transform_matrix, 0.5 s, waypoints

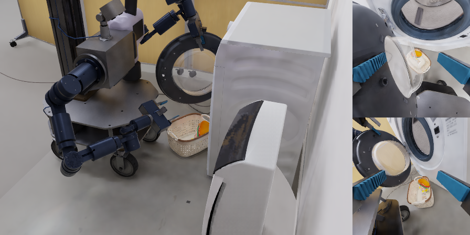R 382 -76 452, 34 93 -15, 77 -37 -53, 92. L 431 297 661, 36 8 -93, 20 -98 0, 91. Camera 917 -1474 1426, -28 78 -56, 94 34 0
right matrix: 0.546 0.765 0.342 0.382 -0.068 -0.366 0.928 -0.076 0.835 -0.530 -0.148 0.452; gripper: 0.092
left matrix: 0.912 0.197 0.361 0.431 0.182 -0.980 0.077 0.297 0.369 -0.004 -0.930 0.661; gripper: 0.091

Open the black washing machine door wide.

right matrix: 0.546 0.765 0.341 0.382 -0.067 -0.366 0.928 -0.076 0.835 -0.530 -0.148 0.452; gripper: 0.091
left matrix: 0.928 0.129 0.349 0.416 0.121 -0.992 0.044 0.318 0.352 0.001 -0.936 0.662
